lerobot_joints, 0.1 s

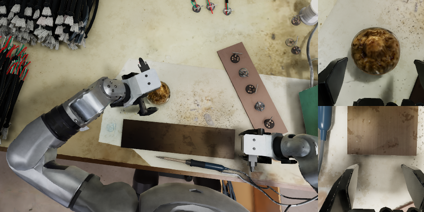R joints -8 -84 9 -37 26 30 63, 165 -157 12, -3 44 -90, 100 6 0, 54. L joints -71 86 -58 -22 -70 48 -31, 268 117 52, 23 -53 -82, -90 -43 2, 81. Camera 132 68 610, 19 4 -98, 14 -99 -1
{"right_j1.pos": -7.5, "right_j2.pos": -84.5, "right_j3.pos": 9.5, "right_j4.pos": -37.0, "right_j5.pos": 25.6, "right_j6.pos": 29.6, "right_j7.pos": 63.1, "right_grip.pos": 66, "left_j1.pos": -71.3, "left_j2.pos": 85.5, "left_j3.pos": -58.2, "left_j4.pos": -21.6, "left_j5.pos": -69.8, "left_j6.pos": 47.6, "left_j7.pos": -31.5, "left_grip.pos": 100}

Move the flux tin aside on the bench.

{"right_j1.pos": -6.9, "right_j2.pos": -84.1, "right_j3.pos": 10.0, "right_j4.pos": -37.6, "right_j5.pos": 25.6, "right_j6.pos": 30.9, "right_j7.pos": 61.8, "right_grip.pos": 64, "left_j1.pos": -68.1, "left_j2.pos": 79.2, "left_j3.pos": -60.6, "left_j4.pos": -19.3, "left_j5.pos": -67.7, "left_j6.pos": 45.6, "left_j7.pos": -25.7, "left_grip.pos": 100}
